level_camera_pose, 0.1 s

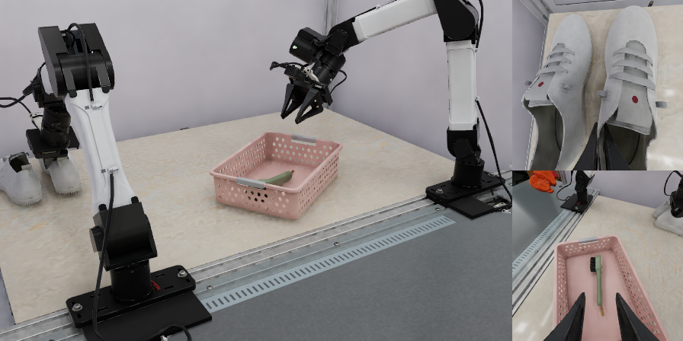R 81 380 1173, -56 60 -57, -76 -9 65, 39. L -487 490 1157, -38 86 34, 79 11 60, 7. Camera 555, 0 40 92, 100 0 0
R520595543444560443424491565039 L378623539462586534579511560007

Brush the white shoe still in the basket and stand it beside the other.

R520595543444560443424491565040 L378623539463586535579510560022
